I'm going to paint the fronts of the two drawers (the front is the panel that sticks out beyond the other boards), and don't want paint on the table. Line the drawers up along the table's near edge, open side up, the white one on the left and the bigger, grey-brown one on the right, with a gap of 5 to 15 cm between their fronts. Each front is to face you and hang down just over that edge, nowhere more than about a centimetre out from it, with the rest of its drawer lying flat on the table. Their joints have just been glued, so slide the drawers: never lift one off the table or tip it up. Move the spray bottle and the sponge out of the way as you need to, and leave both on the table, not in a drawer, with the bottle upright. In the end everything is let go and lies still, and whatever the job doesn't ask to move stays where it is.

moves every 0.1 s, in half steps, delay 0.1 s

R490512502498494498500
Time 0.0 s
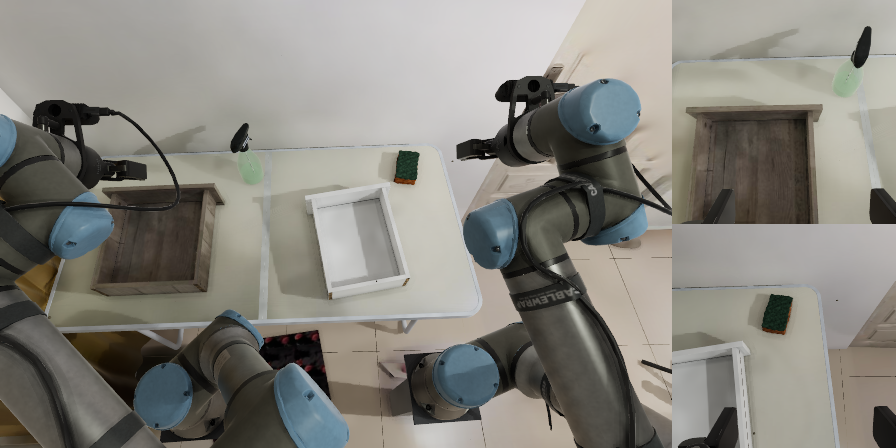C562 R572651369496586551600503503088 L393652359496587550600502503087

R459544504493476491500
R414588505488452484500
R373634494484426475500
R348666476480408471500
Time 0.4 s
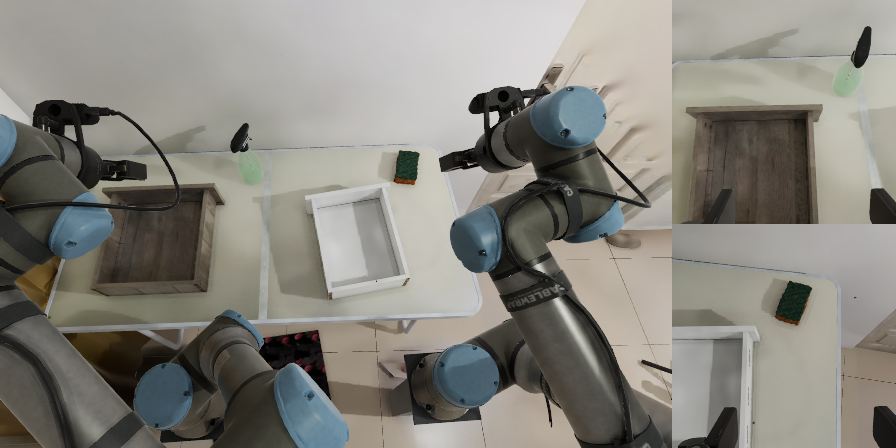C562 R559664369491589544596495529088 L393652359496587550600502503087

R338690448477394464500
R344700423478386462500
R364700398480382462500
R393688384481386467500
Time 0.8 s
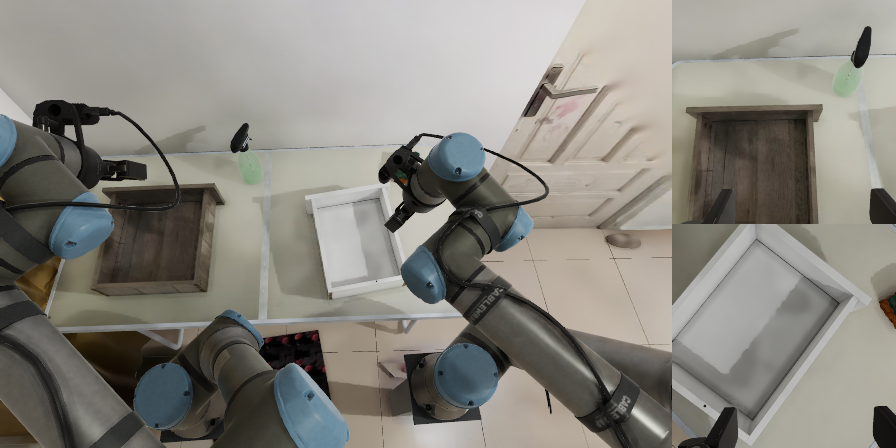C562 R531700357490597523551485585088 L393652359496587550600502503087

R423666383483394469500
R452640393486408474500
R475604417489428480500
R488564448494456489500
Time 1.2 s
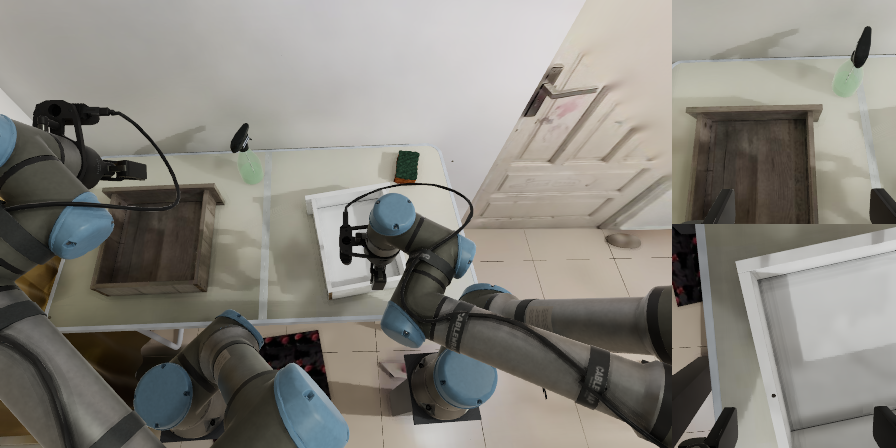C562 R520728337497600509490491599088 L393652359496587550600502503087

R496528477497482495500
R499508494
hold
hold
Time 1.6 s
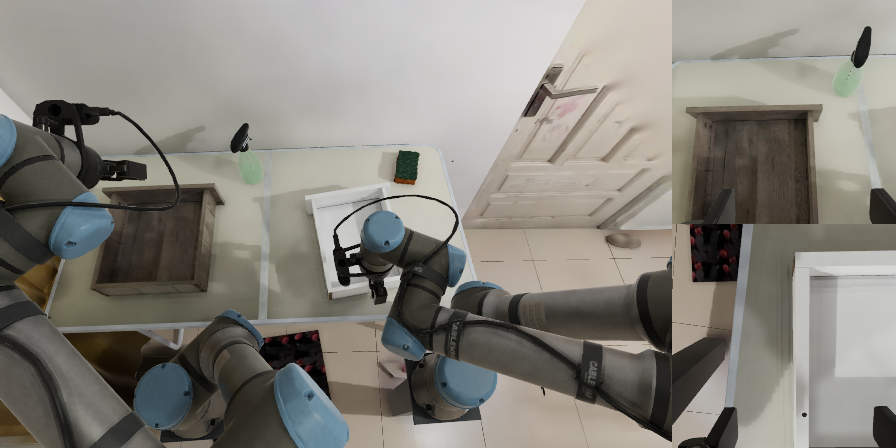C562 R520731334499600507482492598088 L393652359496587550600502503087

hold
R500512502500500500460
R500524502500500500460
R500532502500500498460
R500530502500500500476
